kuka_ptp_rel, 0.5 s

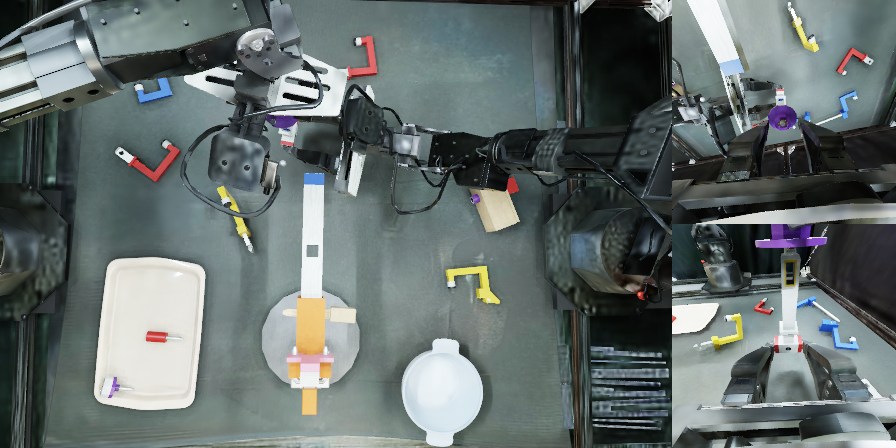R joints -25 25 37 -17 -48 8, 171 28 66, 18 95 -27, 98 -19 1, 39. L joints 21 19 -19 0 88 123, 174 37 190, 1 -1 -100, 21 98 -1, 44. Camera -3 -2 699, 7 -5 -100, 0 -100 5

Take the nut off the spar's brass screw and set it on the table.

R: GRIP(0.0)
L: PTP_REL {A1 0.17, A2 0.30, A3 -0.23, A4 -0.02, A5 0.19, A6 0.11}
L: GRIP(0.0)
